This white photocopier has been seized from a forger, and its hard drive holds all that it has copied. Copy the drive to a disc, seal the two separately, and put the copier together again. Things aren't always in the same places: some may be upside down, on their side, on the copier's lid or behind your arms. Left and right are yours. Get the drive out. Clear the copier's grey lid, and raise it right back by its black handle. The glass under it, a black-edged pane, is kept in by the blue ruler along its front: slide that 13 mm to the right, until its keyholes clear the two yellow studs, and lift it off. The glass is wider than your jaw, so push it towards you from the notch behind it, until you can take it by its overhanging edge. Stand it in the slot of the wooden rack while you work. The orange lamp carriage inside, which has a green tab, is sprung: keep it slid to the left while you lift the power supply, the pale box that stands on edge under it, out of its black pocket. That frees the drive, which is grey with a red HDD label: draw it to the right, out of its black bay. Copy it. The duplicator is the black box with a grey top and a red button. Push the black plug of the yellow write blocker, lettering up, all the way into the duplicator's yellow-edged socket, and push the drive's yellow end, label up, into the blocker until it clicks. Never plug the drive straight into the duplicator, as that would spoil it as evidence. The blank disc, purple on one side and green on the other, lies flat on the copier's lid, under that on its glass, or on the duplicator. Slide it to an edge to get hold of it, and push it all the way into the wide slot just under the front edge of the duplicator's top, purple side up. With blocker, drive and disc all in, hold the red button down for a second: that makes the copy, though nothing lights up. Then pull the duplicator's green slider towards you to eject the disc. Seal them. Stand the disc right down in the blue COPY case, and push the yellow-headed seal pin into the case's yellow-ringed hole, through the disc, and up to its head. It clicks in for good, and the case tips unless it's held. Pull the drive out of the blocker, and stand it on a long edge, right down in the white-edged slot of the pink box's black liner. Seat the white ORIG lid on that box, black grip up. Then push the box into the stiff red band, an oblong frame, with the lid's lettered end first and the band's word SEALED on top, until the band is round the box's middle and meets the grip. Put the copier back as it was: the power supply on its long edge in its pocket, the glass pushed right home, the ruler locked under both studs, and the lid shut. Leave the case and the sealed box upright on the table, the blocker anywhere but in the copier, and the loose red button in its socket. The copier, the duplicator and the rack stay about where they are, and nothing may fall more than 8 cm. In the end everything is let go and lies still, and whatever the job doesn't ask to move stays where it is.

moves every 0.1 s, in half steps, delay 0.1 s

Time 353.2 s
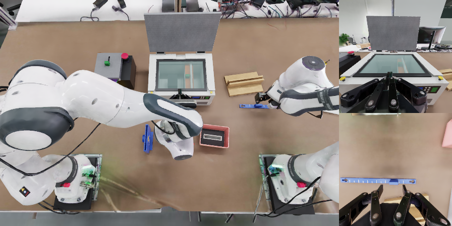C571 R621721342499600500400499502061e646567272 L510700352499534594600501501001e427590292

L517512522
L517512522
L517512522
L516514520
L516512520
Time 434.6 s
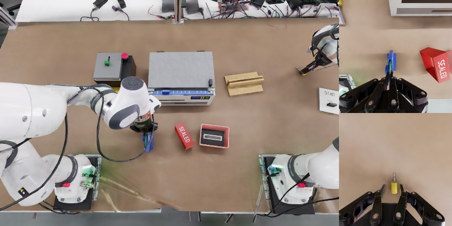C571 R695731396491599511582501557045e643592318 L468711298498597474600502497004e395567267

R507492502547500528500
R508498500543502525500
R510504499540502522500
R508506500527502515500
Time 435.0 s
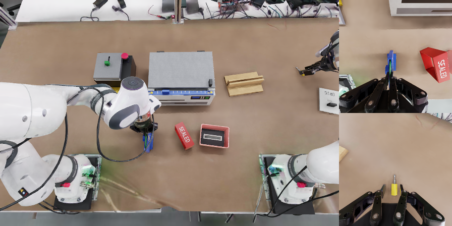C571 R695730396476592532582501557045e652589314 L468711298498597474600502497004e395567267

R506506500517502508500
R505504503509502504500
R502502506507502502500
R504502505506502500500
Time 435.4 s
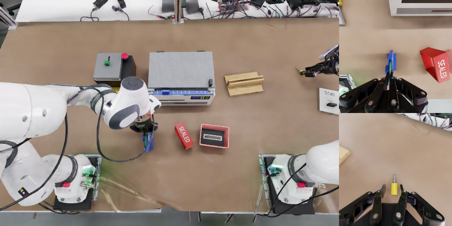C571 R695730396472588538582501558045e656588313 L468711298498597474600502497004e395567267

R507502502506502500500
R509504502
R508504498
R509506495
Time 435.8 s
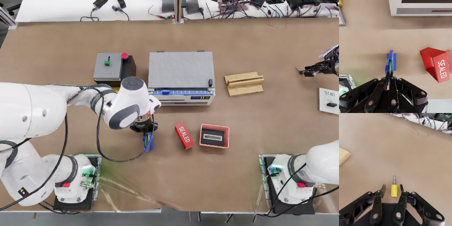C571 R695730397472587540582500557045e656588313 L468711298498597474600502497004e395567267

R507506496
R506504498
R502504499
R501504502
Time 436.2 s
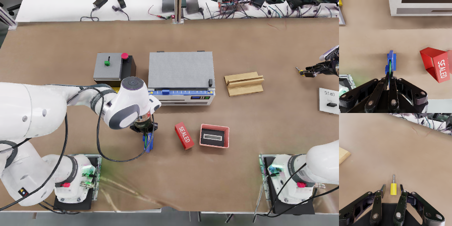C571 R696730396472587541582500557045e656588313 L468711298498597474600502497004e395567267

R501504502
R501504502
R501504502
R501504502
R501504502
R501504502
R501504502
R501504502
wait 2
R501500504
